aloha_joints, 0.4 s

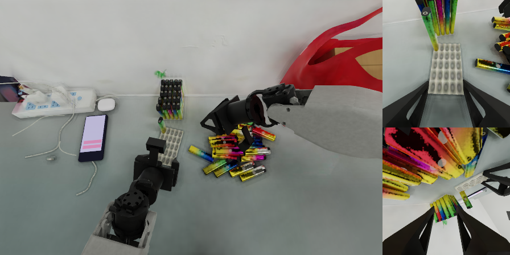R joints -49 -43 84 95 102 31 0, 531 0 72, 22 64 -74, -71 62 33, 46. L joints -25 8 -11 -113 2 41 -2, 429 136 13, 70 -14 -70, -22 -98 -2, 69. Camera 287 50 532, 43 0 -90, -1 -100 -1
[-0.437, 0.135, -0.190, -1.969, 0.038, 0.718, -0.028, 0.77, -0.862, -0.750, 1.469, 1.664, 1.773, 0.543, 0.008, 0.51]

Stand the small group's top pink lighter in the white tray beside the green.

[-0.437, 0.134, -0.192, -1.966, 0.043, 0.726, -0.021, 0.72, -0.995, -0.772, 1.565, 1.660, 2.071, 0.637, -0.162, 0.52]
